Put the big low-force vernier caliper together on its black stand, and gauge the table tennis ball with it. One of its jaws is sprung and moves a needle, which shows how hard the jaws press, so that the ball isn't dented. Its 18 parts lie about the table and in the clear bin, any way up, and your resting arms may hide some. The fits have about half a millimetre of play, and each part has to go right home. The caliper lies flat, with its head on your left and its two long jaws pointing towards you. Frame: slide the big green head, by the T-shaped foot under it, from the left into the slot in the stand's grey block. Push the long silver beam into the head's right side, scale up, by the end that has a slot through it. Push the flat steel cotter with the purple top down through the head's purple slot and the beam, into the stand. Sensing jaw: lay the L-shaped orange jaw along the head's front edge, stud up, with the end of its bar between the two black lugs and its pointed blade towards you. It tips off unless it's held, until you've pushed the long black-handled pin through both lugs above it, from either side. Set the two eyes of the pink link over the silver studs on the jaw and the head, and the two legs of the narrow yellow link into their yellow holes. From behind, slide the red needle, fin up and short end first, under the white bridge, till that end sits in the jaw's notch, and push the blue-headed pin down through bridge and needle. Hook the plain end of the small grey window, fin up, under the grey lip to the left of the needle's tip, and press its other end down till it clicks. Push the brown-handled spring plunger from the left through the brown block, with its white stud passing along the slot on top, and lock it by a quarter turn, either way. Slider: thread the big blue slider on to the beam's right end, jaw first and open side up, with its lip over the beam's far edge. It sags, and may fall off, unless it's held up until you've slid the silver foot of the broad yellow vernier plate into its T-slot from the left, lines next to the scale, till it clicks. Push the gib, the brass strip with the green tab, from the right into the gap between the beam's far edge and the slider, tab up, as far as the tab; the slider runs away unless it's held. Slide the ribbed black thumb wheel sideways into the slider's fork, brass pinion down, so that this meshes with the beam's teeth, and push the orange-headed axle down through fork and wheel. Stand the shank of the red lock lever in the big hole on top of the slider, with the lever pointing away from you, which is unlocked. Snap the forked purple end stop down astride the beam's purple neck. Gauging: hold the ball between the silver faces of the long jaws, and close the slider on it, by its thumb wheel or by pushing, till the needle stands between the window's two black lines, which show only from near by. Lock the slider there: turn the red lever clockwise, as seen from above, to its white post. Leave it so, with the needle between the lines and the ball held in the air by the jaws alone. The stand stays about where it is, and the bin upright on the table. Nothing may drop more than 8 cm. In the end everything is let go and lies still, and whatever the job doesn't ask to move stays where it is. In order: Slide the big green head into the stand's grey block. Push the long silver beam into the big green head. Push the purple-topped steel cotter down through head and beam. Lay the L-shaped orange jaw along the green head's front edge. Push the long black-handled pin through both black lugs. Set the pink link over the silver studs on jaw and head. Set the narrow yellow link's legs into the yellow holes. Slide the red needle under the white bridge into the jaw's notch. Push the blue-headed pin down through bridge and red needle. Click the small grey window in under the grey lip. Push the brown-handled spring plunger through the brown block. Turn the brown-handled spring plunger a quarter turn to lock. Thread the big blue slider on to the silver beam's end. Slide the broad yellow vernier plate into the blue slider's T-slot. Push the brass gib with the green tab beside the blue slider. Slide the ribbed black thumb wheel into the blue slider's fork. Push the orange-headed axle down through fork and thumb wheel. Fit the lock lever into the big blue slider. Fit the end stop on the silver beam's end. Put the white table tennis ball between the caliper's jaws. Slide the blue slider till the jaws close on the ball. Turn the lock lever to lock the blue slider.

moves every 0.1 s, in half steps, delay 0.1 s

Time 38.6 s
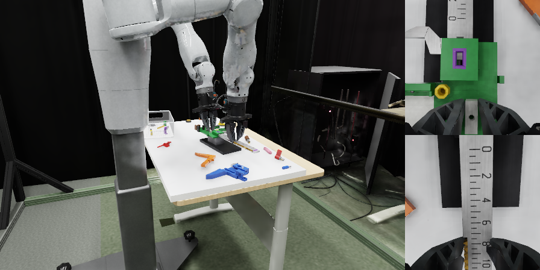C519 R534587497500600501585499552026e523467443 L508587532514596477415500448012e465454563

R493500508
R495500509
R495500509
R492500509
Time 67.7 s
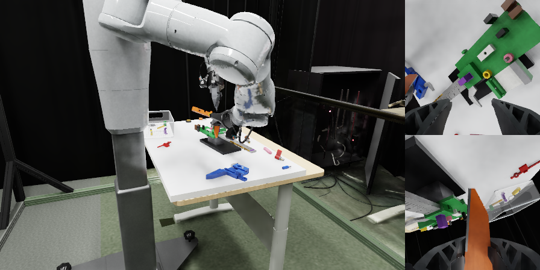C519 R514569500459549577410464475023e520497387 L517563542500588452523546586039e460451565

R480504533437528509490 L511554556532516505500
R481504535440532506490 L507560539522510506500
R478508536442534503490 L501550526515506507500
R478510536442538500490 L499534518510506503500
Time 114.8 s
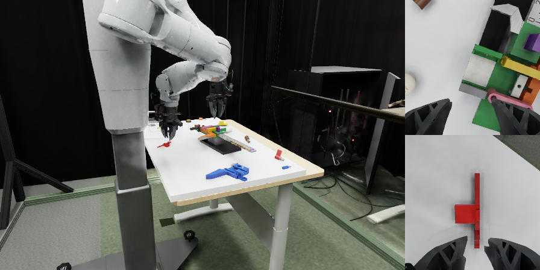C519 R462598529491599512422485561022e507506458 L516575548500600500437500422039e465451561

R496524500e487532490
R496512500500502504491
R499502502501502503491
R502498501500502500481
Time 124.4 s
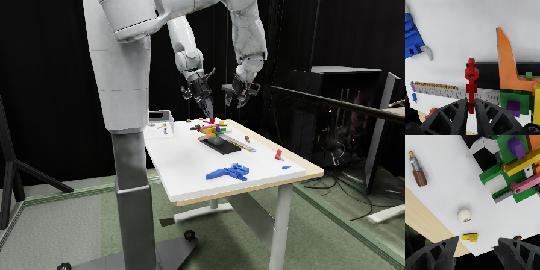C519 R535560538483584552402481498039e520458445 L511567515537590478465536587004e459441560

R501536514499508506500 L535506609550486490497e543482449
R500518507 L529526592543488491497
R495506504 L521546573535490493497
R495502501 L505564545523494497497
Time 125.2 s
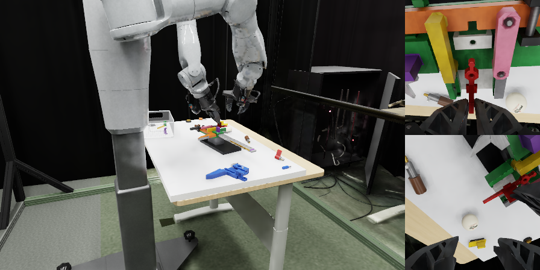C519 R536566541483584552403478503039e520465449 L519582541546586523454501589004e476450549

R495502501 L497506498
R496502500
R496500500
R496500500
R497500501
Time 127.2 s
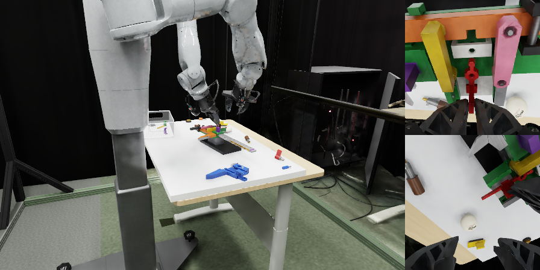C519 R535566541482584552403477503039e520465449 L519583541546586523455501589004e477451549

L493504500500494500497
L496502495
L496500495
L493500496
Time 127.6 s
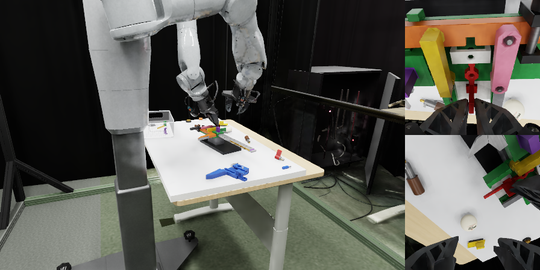C519 R535566541482584552403477503039e520465449 L518583541545586524453500588004e477452549

L491500495
L493500496
L493500496
L491500495
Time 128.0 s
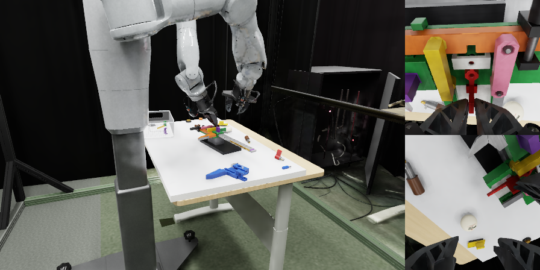C519 R535566541482584552403477503039e520465449 L516583540545586524452501588004e477452549

L491500495
L491500495
L491500495
L491500495
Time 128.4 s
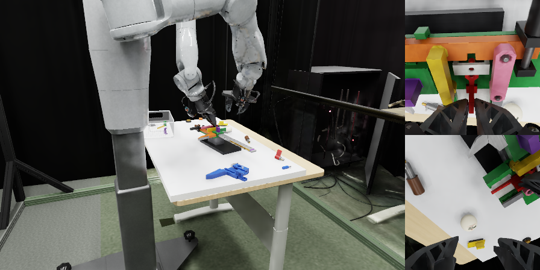C519 R535566541482584552403477503039e520465449 L514583539545586524452501588004e477452549

L491500495
L493500496
L495500497
L495500497
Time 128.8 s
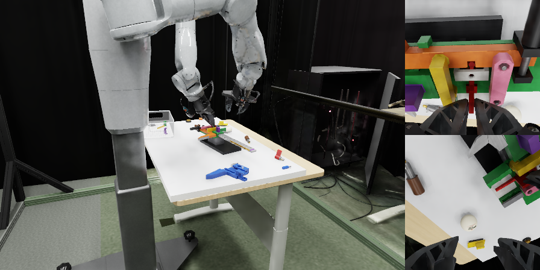C519 R535566541482584552403477503039e520465449 L513583538545586524452501588004e478452548

L497500498
hold
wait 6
L500500500500500500514
L502500501500500500505
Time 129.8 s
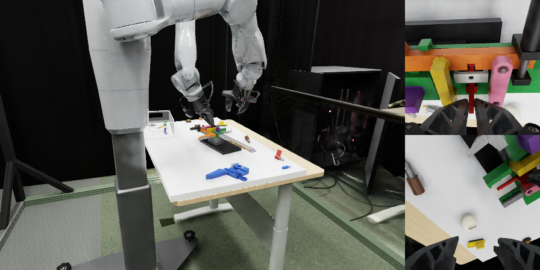C519 R535566541482584552403477503039e520465449 L512583538545586524452501588005e478452548

L500500500500500500506
hold
hold
hold
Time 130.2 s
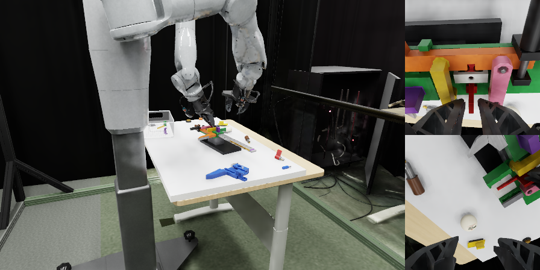C519 R535566541482584552403477503039e520465448 L512583538545586524452501588012e478452548

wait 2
R505504487498504499500 L495486497
R512508472494510499500 L488472493
R528514442489524498490 L479458504492500514500
R541522417486532496490 L473452514484500530500
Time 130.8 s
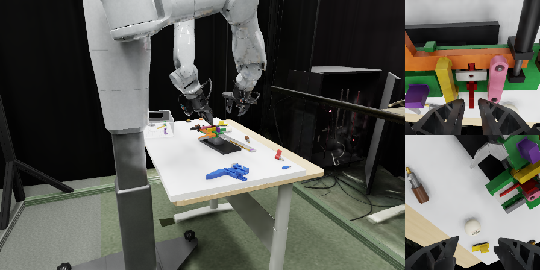C519 R537568537486585551403478510038e521464446 L509580537542588522453500588012e475448549

R545530394484540495493 L484452530483498532528
R547532386484544495500 L493460535480498533528
R548532382485544493500 L500472531487496522516
R549532383489546491500e519504425 L508480526493496512500
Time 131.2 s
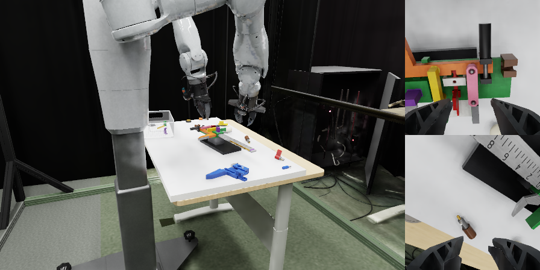C519 R547574516504590543410485540030e525460435 L504573540518598510453500588038e465437552

R548532382491546492500e517512421 L501492510496498507500
R544536384492546493500 L507494509
R544536384496546491500 L503498502
R543538379497546489500 L503498502
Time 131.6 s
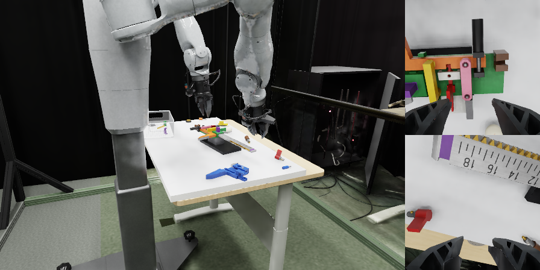C519 R558580492524591533428494569030e527462421 L504572542514599507453500588040e463436553

R540538384497544489500 L503498502
R536538393500542488500e504540435 L502498504
R530534415501532491500e502540443 L502498504
R521530433503526495500
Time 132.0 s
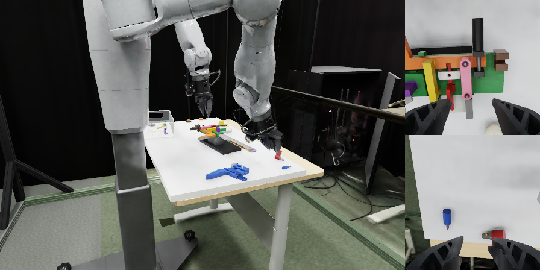C519 R567587470541588523452500588030e528467410 L504572542514599507452500588040e463436553

R519522465503514495500
R513520482499506497500
R506512494
R501506498
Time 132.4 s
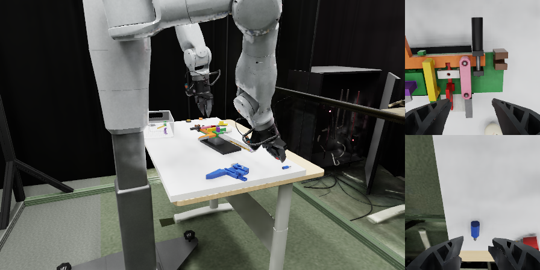C519 R571591464546586520460500592030e528471406 L504572543514599507452500588040e463436553

hold
hold
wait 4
R508512502
R514526504
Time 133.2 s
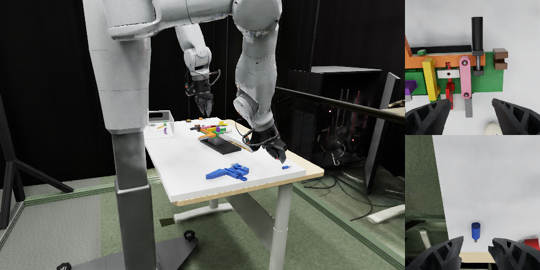C519 R571592464546586520460500592030e529473407 L504571543514599507452500588040e462436553

R516536508
R517542510
R514532508
R508522507
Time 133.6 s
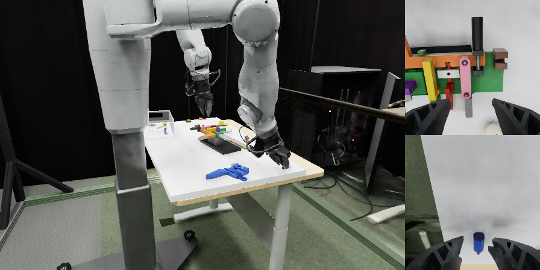C519 R575599465546586520460500592030e529477410 L504571543514599507452500588040e462436553

R504510505502500501490
R501504503502500501490
R499500502500500500494
hold
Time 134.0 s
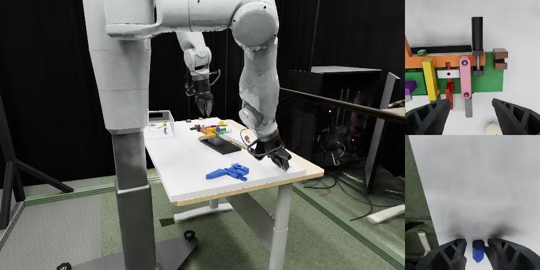C519 R576601466546586520460500592021e529480411 L504571543514599507452500588040e462436553

hold
hold
R499500502502500501480
R500500500500500500480
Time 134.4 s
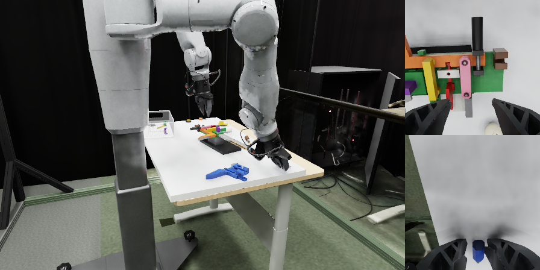C519 R576601466546586520460500592015e529480411 L504571543514599507452500588040e462436553

R500500500500500500491
R500500500500500500491
R500500500500500500491
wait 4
R499482502 L495496509
R499466502502500501491 L489492519499500502500
R494426510509508505491 L473484542497500505500
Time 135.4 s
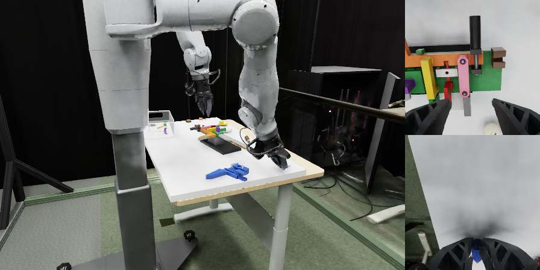C519 R575599466546587520460500592010e529478410 L504571544514599507452500588040e461435553

R486396520514514508491 L461476561496500507500
R483384532519514507491 L457470575498498508500
R480388533519514507491e483456436 L457466579498498508500
R474402536522518511491e482476440 L463470569497498505500
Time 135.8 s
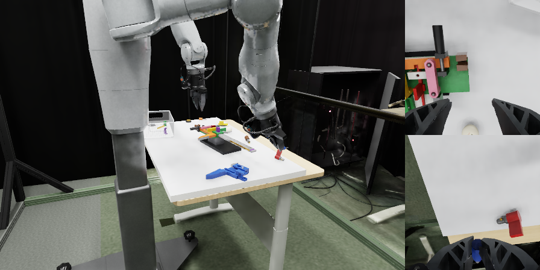C519 R571581469542587524469489595010e527468402 L495566556508600504453500588040e453431556

R469412544528522515491 L470476557498498503500
R461436549531526519491 L480486537500498504500
R457452551533528520491 L490490524
R440476562536534529491 L496496511
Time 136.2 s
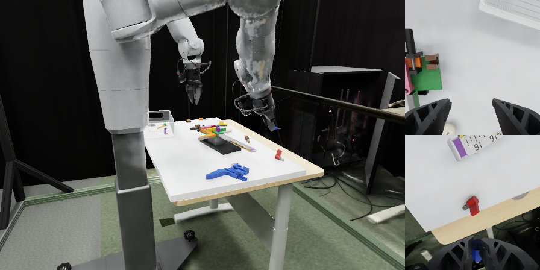C519 R563565478537586534490467594010e525466393 L490562566504600502452500588040e446429558

R426492572543540537491 L500498504
R418500582544542543491e502572489
R416502582544544547491e499584490
R413504583545544553491
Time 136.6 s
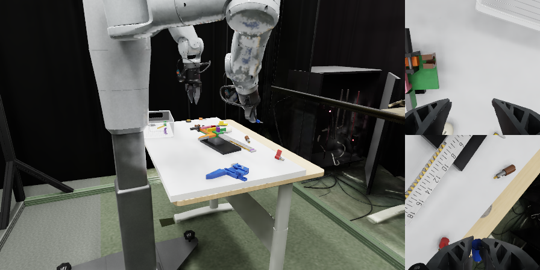C519 R549563494527582550530443577010e525475391 L490562567504600503452500588040e445428558

R413504583541542555491
R414504581538540558491
R412502585538538558491
R414506581536538561491e473610518
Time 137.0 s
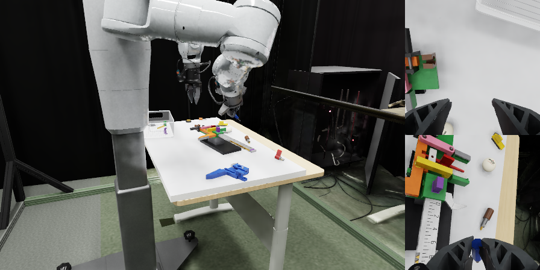C519 R531563511514572568573446542010e523492393 L490562567504600503452500588040e445428558

R414510581534534565491e462616521
R421526574528530561491
R429538567524526557491
R443550552519520546491
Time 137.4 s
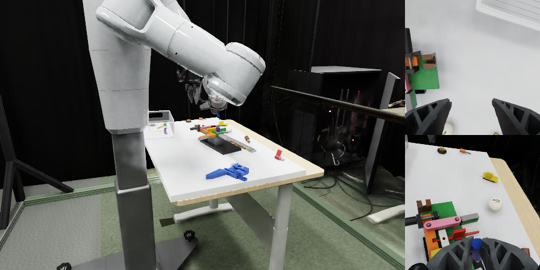C519 R515565528503558581597478512010e517512398 L490562567504600503452500588040e445428558

R455558540514514539491
R476548521505508522491
R491536507500504507491e477528507
R499516502e486516501
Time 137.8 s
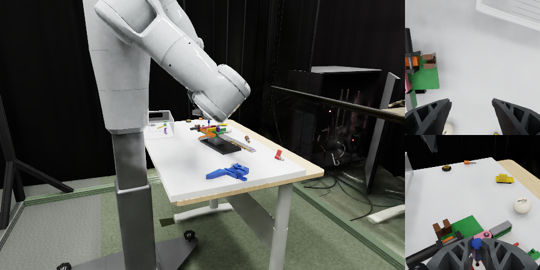C519 R507575535498551586600499503010e510523402 L490562567504600503452500588040e445428558

R498508499
hold
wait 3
R503502502
R502506504503500499491
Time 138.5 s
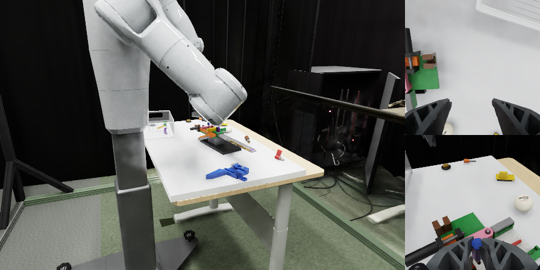C519 R507576535498551586600500502010e509524402 L490562567504600503452500588040e445428558

R498508503
R496510500
R496510500
R498510499
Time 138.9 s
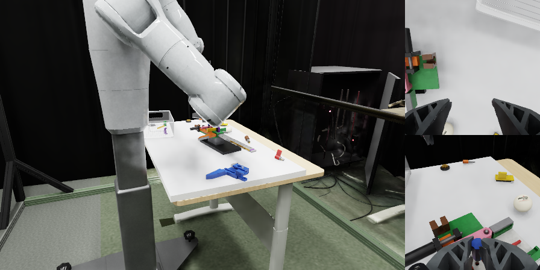C519 R508577535498550587600500502010e509525403 L490562567504600503452500588040e445428558

R497512498
R496510500
R496510500
R497512501
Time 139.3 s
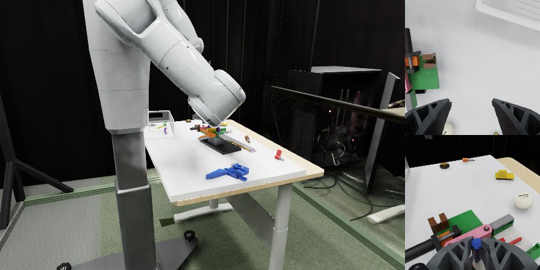C519 R508579535498550587600500502010e508525403 L490562567504600503452500588040e445428558

R498514499
R498510499
R498510499
R498512499
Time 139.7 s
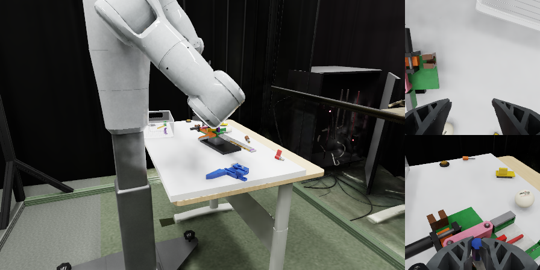C519 R508581535498550587600500502010e508526403 L490562567504600503452500588040e445428558

R498510499
R497508501
R497506501
R498504499
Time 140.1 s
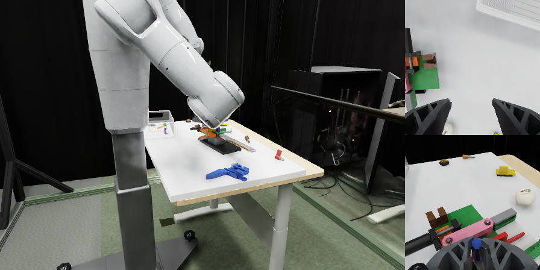C519 R508582535498550587600500502010e508526404 L490562567504600503452500588040e445428558

R498504499
R498504499
R498504499
R498504499
R498504499
R498504499
R498502499500500500514
R500500500
hold
R500500500500500500494
